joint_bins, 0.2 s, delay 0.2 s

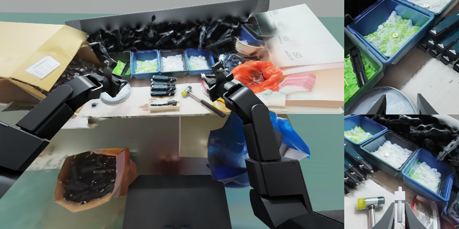R joints -10 8 5 -100 1 30 32, 607 -115 146, 85 42 -32, 51 -80 32, 11. L joints 25 -41 -33 85 32 -17 -28, 641 246 102, 73 -41 -54, -60 -77 -23, 32. Torso joints 114. Base. Camera 219 24 532, 50 0 -87, 0 -100 0

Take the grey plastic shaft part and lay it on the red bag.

131 120 125 128 140 112 128 12 127 128 133 120 131 139 127 86 128 128 128 128
